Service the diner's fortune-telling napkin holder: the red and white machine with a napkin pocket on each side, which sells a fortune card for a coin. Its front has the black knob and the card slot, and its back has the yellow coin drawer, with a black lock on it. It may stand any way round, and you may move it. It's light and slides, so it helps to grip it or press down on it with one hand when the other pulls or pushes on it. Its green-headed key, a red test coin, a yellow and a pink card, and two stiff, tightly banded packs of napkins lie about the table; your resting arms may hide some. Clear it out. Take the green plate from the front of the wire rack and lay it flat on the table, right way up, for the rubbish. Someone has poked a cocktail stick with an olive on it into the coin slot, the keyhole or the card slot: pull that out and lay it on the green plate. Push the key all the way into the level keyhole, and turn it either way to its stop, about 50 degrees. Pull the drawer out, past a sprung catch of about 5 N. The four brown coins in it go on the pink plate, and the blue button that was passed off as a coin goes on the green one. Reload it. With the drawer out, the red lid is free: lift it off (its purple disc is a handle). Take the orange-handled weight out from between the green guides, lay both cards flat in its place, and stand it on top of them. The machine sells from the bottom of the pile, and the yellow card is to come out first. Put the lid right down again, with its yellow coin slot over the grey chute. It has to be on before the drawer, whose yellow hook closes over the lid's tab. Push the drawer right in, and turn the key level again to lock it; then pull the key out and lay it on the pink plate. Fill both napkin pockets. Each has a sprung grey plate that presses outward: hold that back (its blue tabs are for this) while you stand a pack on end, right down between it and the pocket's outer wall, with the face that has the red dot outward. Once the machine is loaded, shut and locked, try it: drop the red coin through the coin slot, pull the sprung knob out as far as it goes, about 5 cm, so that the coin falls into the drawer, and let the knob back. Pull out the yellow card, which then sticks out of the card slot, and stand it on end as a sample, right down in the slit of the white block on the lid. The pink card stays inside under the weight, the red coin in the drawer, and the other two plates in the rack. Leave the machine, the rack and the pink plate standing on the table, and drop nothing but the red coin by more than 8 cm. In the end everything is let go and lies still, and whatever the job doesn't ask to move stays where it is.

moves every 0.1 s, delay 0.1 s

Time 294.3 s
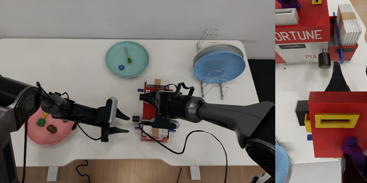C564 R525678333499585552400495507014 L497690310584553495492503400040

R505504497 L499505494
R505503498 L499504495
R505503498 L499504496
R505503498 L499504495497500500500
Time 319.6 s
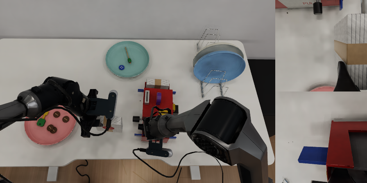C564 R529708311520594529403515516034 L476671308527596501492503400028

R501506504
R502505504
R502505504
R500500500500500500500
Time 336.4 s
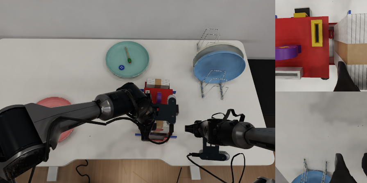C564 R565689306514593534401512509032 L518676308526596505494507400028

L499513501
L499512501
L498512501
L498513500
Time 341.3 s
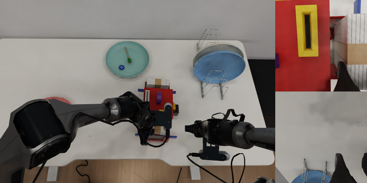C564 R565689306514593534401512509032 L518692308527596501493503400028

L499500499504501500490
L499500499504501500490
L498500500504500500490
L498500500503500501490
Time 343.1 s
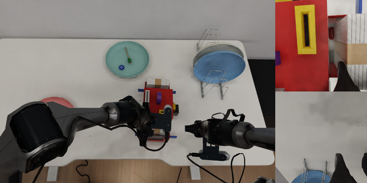C564 R565689306514593534401512509032 L517692308527596508493510401028

hold
hold
L498500502501499500490
L498500502
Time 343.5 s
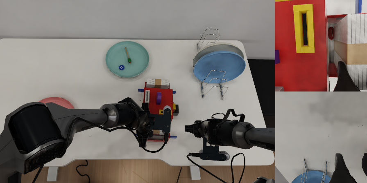C564 R565689306514593534401512509032 L517692308528596509493512401028

L498500502
L498500502
L499500501
hold
L499500502
L499500501
hold
L499499501501500500490
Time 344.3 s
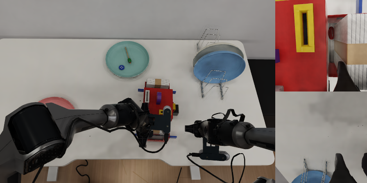C564 R565689306514593534401512509032 L517692308528596510493512401028

hold
hold
L501499501501500500490
hold
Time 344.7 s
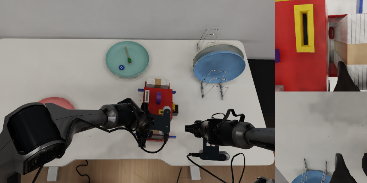C564 R565689306514593534401512509032 L516692308527596511493513401028

L501499502502499499490
L501499502
L501499502
L501499501
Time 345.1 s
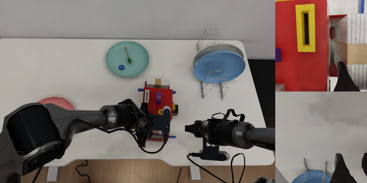C564 R565689306514593534401512509032 L516692308527595512494514401028

L502499500
L502499500
L501499501
hold
hold
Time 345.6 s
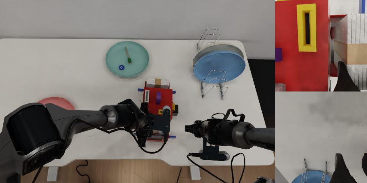C564 R565689306514593534401512509032 L516692309527595512494515401028

hold
L501496500498501500490
L501493501495501500490
L501485500495501500490
L502478500495500499490
L502472499496500499490
L502469498497500500490
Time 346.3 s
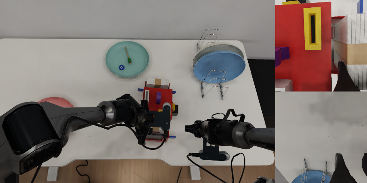C564 R565689306514593534401512509032 L516687309528596509493511401028

L503464498497501500490
L502460498
L493463500
L484468501498499499490
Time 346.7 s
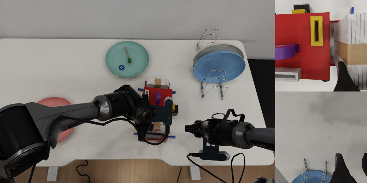C564 R565689306514593534401512509032 L515676309527596506492508401028

L472480502
L463491501
L465499498
R486500501 L466500499
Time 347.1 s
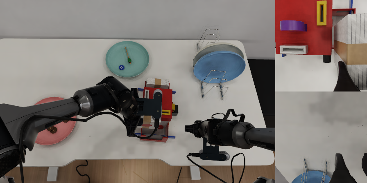C564 R565689306514593534401512509032 L505671310527596506494508401028

R471500501 L466498500
R468500501501502499500 L470497502500501499490
R465501502501503499500 L469497503
R464501501501504499500 L466497503
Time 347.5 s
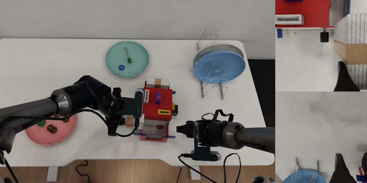C564 R556688306514593535401512507032 L491671311526597505494507400028

R467501502501503499500 L469498501
R466501501501504499500 L468498502
R464501501501504499500 L466498502
R467500501501503499500 L470498501
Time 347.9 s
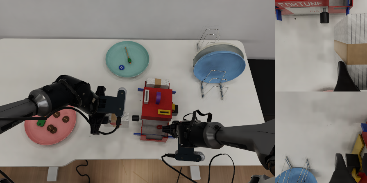C564 R543688306515592536401512509032 L479671312526596506493508401028

R469501501501503499500 L483498500
R473501501501503499500 L495499498
R476501501501503499500 L502499497
R480501501 L503499496
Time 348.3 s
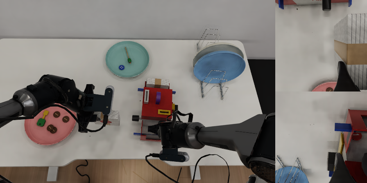C564 R535688306515592537401512511032 L473670313527596507493509401028

R484501501 L503499496
R490502501 L503499496
R492503500 L502499497
R492504500 L501499498
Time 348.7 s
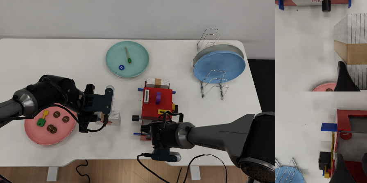C564 R530688306516592537401512512032 L474670313528596506494508401028

R491504501
R490504501
R490504501
R492504501
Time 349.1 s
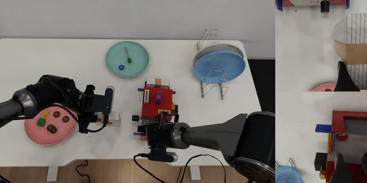C564 R527689307516592537401512512032 L474670312528596505493507401028

R495503501
R497503501
R498502500
R499502500
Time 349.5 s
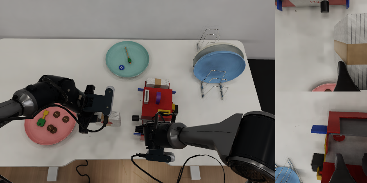C564 R526690307516592537401512512032 L474670312528596505493507401028

R499501500
R499501501
hold
hold
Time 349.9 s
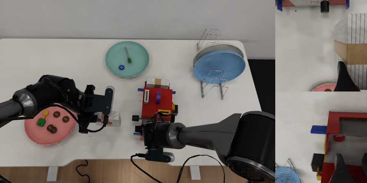C564 R526690307517591537402513512032 L474670312528596505493507401028

hold
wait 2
R502509504500501500500
R503518508
R503524511
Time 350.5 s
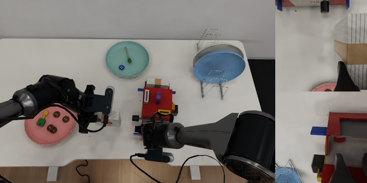C564 R526691307518591536402514513032 L474670312528596505493507401028

R503524513501500501500
R501517510
R501514509
R501513508
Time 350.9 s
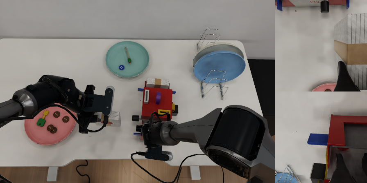C564 R527698309519591537402514515032 L474670312528596505493507401028

R501513508
R500509506
R500507505
R500507506
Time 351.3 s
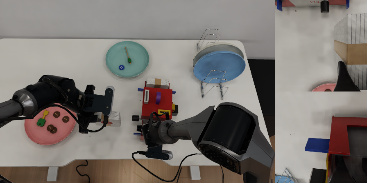C564 R528702311519591537402514515032 L474670312528596505493507401028

R500507505
R500507505
R500507506
R500507506
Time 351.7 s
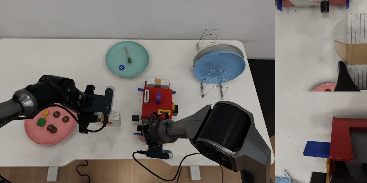C564 R528704311519591537402514515032 L474670312528596505493507401028

R500505504
R499502503
R499501503
R499501502
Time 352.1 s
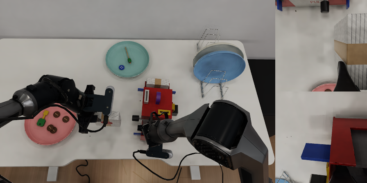C564 R528706312519591537402514515032 L474670312528596505493507401028

R499501502
hold
hold
hold
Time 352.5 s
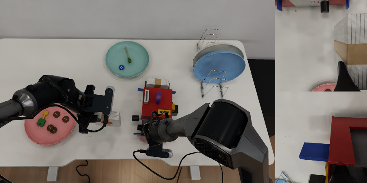C564 R528706312518591537402513514032 L474670312528596505493508401028

hold
hold
R501500500500501500495
R501500500500501500495
hold
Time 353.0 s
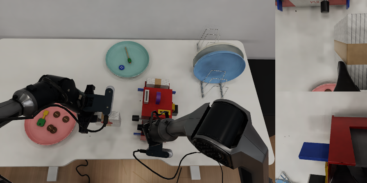C564 R528706313517591537402513514029 L474670312528596505493508401028

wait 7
R501501501
R501503502500499500500
R501504503
R500504503
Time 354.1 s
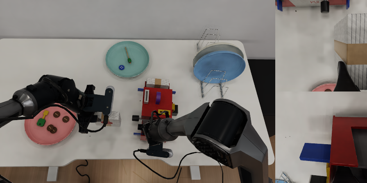C564 R529707313518591537402513515028 L474670312528596505493508401028

R500504503
R499503503
R500503502
R500503502
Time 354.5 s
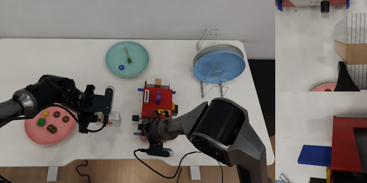C564 R529708313517591537402513514028 L474670312528596505493508401028

R500503502
R500503502
R501503502
R501503502
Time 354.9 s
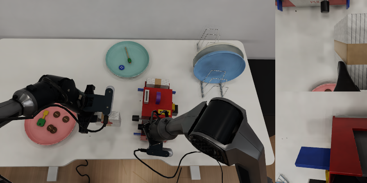C564 R529708314517591537402513514027 L474670312528596505493508401028

R501503502
R501503502
R501503501
R501503501
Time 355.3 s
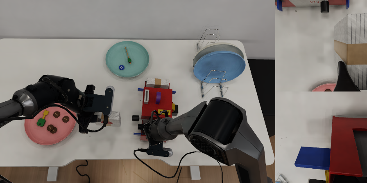C564 R528708314517591537402512514027 L474670312528596505493508401028

R501503501
R501503501
R501503501
R501503501
R501503501
R501503500
R501504499
R501504499
R501504499
R501504499
R501504499
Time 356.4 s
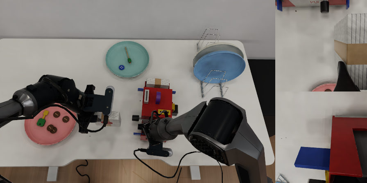C564 R528708314517591538402512514027 L474670312528596505493508401028

R501504498
R501504498
R501504499
R501504499
R501504498
R501504498
R501504499
R501504499
R501504499
R501504498500499500489
R501504498500499500489
R502503498499499499492
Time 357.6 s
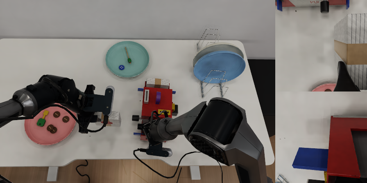C564 R528708314516591538402511516022 L474670312528596505493508401028

R504503499499496497500
R505503499499496497500
R505503499499497497500
R504503499499497497500
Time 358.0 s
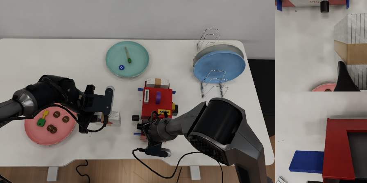C564 R527709314515591538402510516018 L474670312528596505493508401028

R504502499499497497500
R504502499499497497500
R504502499499497497500
R504502499499498498500
R504502499499498498500
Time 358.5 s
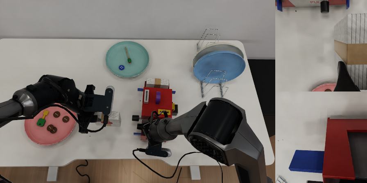C564 R527709314515591538402510515018 L474670312528596505493508401028

R504502499499498498500
R504503499499498498500
R504502499499498498500
R504502499499498498500
R504503499499498498500
R504502499499498498500
R504502499499498498500
R504500498499498498500
R504498498499498498500
R503494496499498498500
R502490495
R500480493
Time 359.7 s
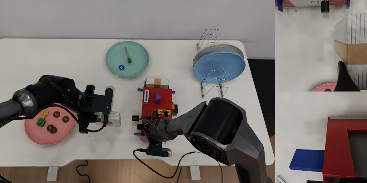C564 R528708314515592537401511513017 L474670312528596505493508401028

R498471492
R493464492
R490461492501502502500
R490461492501502502500
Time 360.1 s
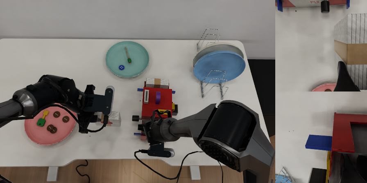C564 R528701312518591537402515511017 L474670312528596505493508401028

R489460493501503503500
R489470496502503503500
R491481498502503504500
R492489499501502504500
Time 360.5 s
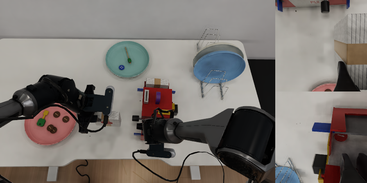C564 R527692310519591537402516511017 L474670312528596505493508401028

R492491499501502504500
R492491499501502504500
R492491500502503504500
R493493500502502503500
